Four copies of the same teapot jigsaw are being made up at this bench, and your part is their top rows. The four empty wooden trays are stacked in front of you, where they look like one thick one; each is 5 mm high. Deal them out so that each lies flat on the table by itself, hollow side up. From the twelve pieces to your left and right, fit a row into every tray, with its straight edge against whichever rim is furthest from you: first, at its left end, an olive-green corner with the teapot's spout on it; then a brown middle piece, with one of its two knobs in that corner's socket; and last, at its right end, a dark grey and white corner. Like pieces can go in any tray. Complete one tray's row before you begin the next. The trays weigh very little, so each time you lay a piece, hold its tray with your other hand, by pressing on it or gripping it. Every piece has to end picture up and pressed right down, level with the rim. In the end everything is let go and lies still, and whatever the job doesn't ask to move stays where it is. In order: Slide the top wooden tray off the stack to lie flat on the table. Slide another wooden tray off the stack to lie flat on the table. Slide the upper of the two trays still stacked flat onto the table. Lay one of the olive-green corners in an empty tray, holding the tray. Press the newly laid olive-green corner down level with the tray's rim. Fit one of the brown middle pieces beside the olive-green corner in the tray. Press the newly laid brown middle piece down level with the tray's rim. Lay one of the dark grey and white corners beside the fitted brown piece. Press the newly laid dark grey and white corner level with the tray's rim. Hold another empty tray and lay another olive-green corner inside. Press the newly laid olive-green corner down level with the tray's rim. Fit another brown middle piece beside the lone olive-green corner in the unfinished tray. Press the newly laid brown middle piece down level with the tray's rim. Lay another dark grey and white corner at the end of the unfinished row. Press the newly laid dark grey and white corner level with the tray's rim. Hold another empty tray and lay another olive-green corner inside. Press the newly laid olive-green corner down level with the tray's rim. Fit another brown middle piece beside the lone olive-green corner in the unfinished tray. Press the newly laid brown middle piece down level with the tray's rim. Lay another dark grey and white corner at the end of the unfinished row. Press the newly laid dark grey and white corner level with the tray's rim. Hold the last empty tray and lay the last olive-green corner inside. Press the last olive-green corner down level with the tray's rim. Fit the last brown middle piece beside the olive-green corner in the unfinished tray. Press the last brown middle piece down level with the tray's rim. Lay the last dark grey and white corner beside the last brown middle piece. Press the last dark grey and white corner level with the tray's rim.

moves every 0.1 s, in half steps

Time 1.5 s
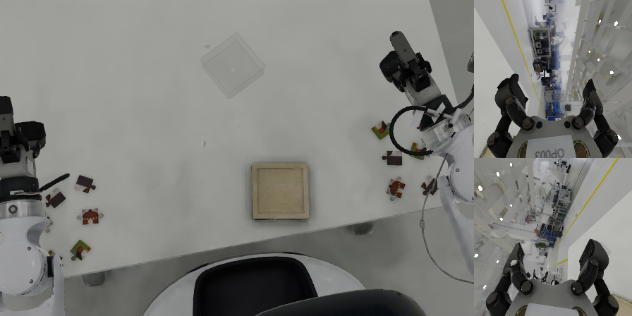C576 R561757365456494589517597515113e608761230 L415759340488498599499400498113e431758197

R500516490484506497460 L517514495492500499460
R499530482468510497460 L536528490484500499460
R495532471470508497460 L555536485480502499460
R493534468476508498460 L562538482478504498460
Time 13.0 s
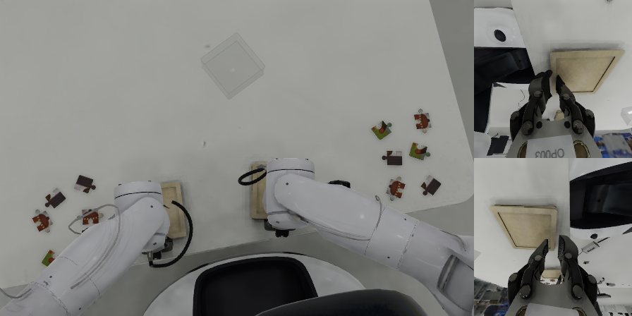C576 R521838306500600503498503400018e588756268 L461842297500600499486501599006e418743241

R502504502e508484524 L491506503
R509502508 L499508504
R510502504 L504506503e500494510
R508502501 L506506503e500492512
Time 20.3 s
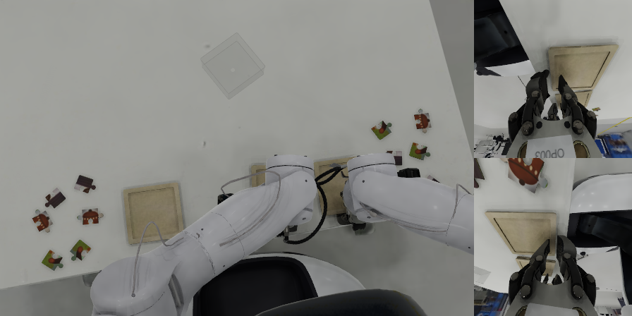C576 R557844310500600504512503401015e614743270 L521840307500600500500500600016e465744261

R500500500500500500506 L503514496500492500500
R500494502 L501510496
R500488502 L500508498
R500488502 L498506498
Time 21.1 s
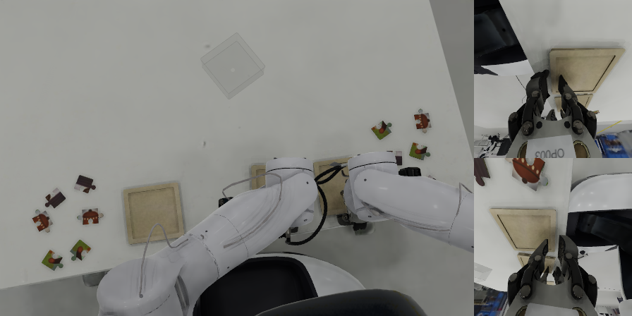C576 R556841310500600503512503401019e615742270 L521843307500600500498500600016e467745260

hold
hold
hold
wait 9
R500500500500500500523 L500502498500500500495
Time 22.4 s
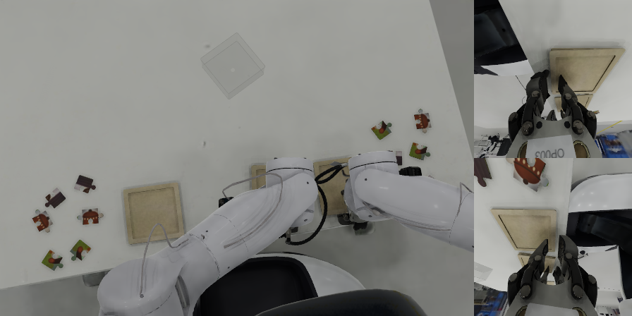C576 R557841310500600504512504401023e616742270 L521843307500600500498500600015e467745260

R500500500500500500523 L500502498500500500495
R500500500500500500514 L501502496500500500495
L501502496500500500495
L501502496500500500495
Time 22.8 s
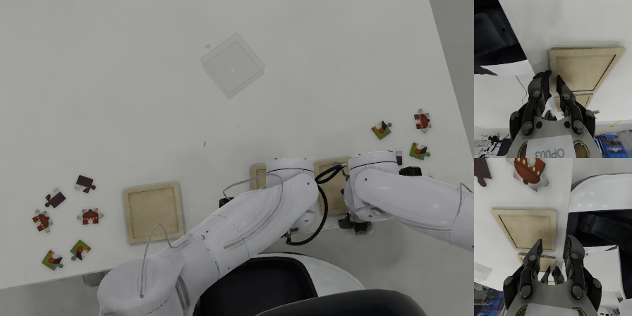C576 R557841310500600504512504401042e616742270 L522843307500600500498500600008e467745260

L498502498500500500495
L498502498500500500495
L498502500500500500495
L498502500498500502495
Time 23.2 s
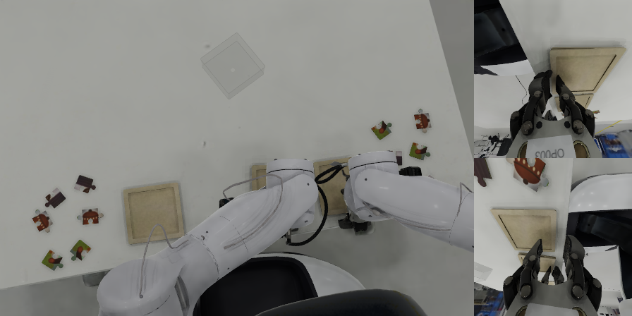C576 R557841310500600504512504401042e616741271 L522843307500600500498500600006e467745260

R503492507500492500500 L498492500498500502508
R506482513500482500500 L498482500
R510478524500472500500 L478480498502496498500
R512478528500464500500 L460482499502494498500
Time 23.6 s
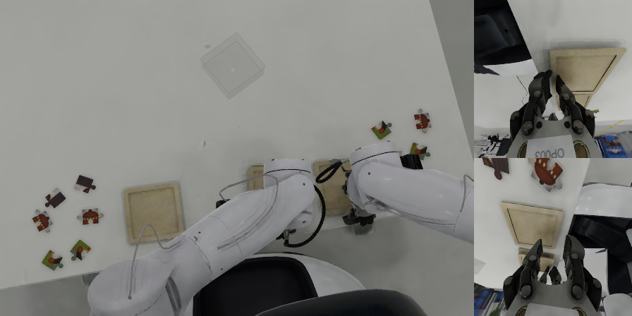C576 R558838313499600502528503404042e617739272 L518841305499600499497501600006e462745259

R513486529502468500500 L436492495500492500500
R514494525502474498500 L432494495502492498500
R513498520500476498500 L426496494502492498500
R508500513500486500500e498474524 L454496498
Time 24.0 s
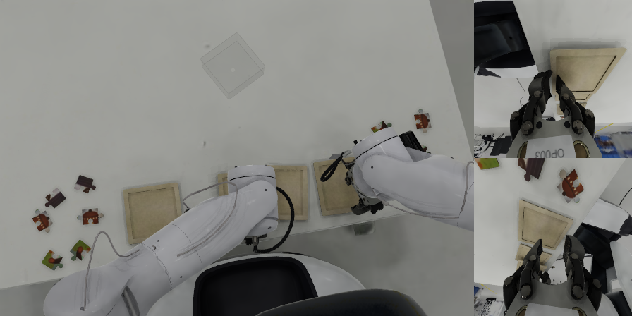C576 R559836317499600503546503411042e617736275 L505841303499600499492501600006e448747256

R510502516500482500500e497468530 L456498499500494500500
R516500523500472498500 L446498495500492498500
R514498525503478496500 L441500498502492500500
R512500524500474498500 L453504500
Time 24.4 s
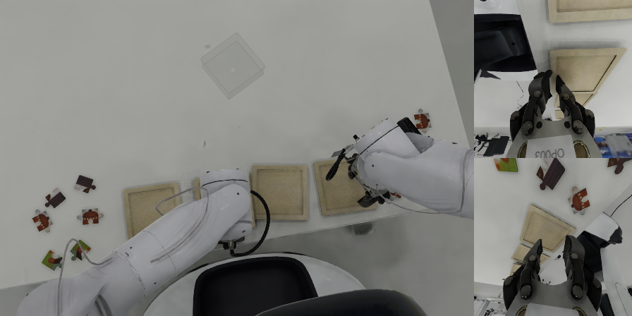C576 R562836321499600503561503421042e616730280 L495841301499600499488501599006e440747254

R510502526500462500500e484462536 L462506500502496498500
R517500533500462498500e481452543 L473508502
R520498536501460496500 L491508505
R516498537502460498500 L503506509
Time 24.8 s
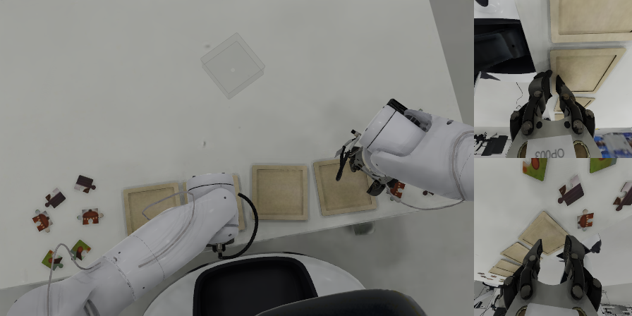C576 R564836326498600502579503438042e613724286 L491843300500600499486501599006e437747252

R515498533502460498500 L501504506
R517498533501462496500 L501500506
R517500533500462498500e466466531 L501500504
R517500533502460498500e467470527 L501500504
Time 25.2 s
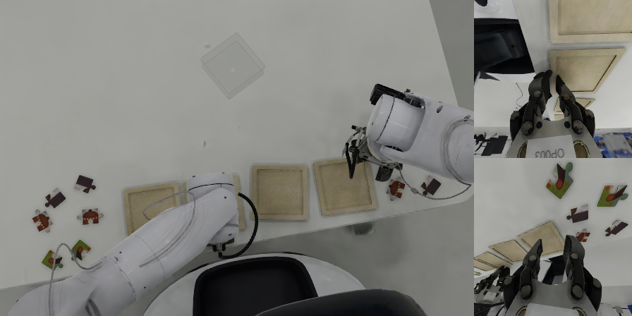C576 R566836333496600501594504467042e608718292 L491844301500600500486500599006e438747252

R523498534503458494500 L501498504
R517498533501460496500 L501498504
R515500533500462498500 L501500504
R517500533500462498500 L501500504
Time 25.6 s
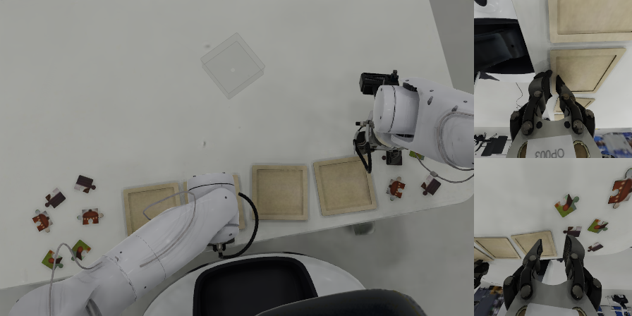C576 R568836339497600501600503492042e603715295 L491844301500600500486500599006e438747252

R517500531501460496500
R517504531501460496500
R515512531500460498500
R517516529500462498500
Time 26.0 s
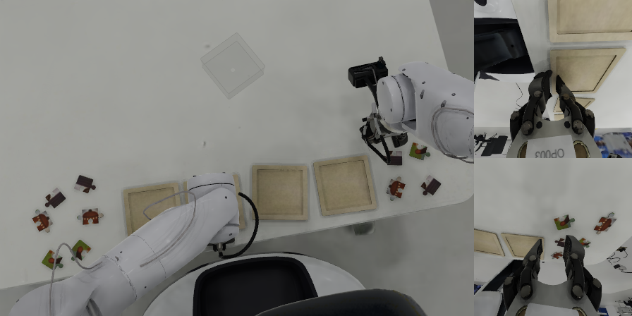C576 R571837346497600500597503526042e597716296 L491844301500600500486500599006e438747252

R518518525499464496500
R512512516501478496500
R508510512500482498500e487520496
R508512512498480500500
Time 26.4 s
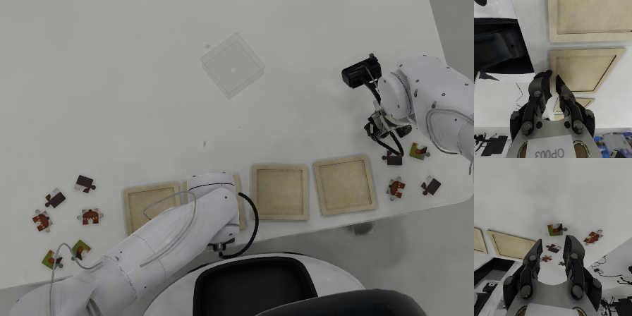C576 R573839350498600500590502543042e592719296 L491844301500600500486500599006e438747252

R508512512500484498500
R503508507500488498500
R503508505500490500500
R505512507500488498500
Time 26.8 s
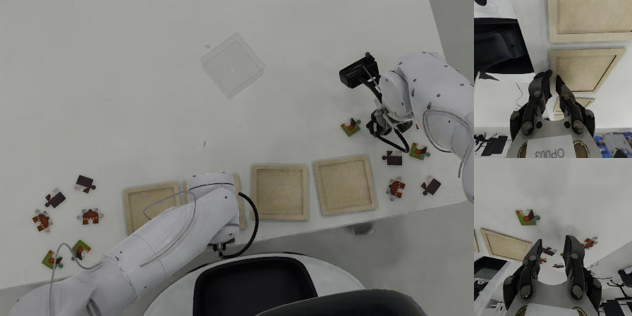C576 R574841352498600500586502551042e589722295 L491844301500600500486500599006e438747252

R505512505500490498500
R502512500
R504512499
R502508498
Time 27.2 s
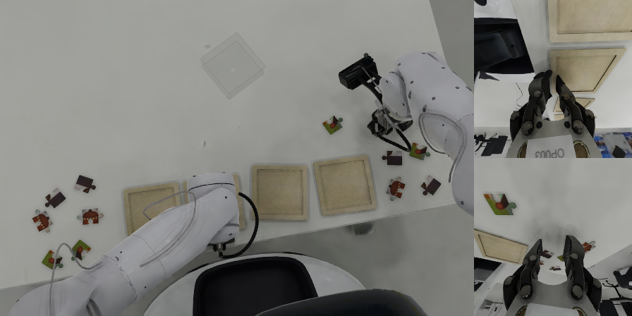C576 R575843353498600500585501553042e587725295 L491844301500600500486500599006e438747252

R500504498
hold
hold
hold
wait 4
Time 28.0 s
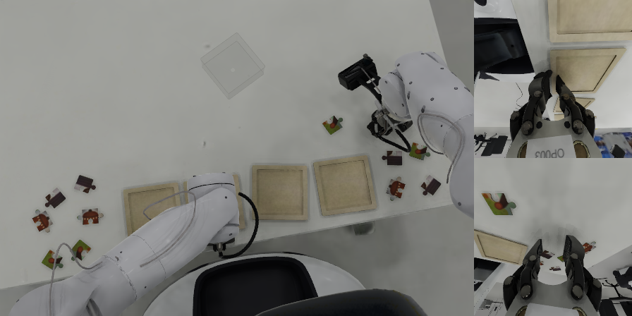C576 R575843352498600500585501553042e587726295 L491844301500600500486500599006e438747252

R500492498 L500498502500500500514
R500484500 L500498502500500500510
R485478506 L499494504500500500506
R466478509504500501500 L497488504
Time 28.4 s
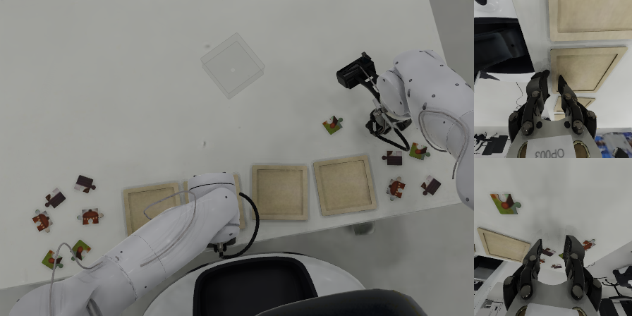C576 R574841352499600500585501553042e588723295 L491844301500600499486501599015e438747252

R442488509506498503500 L497484504
R430494509505498505500 L501482506
R438498506505500505500 L501484508
R450504508505500505500 L501488508
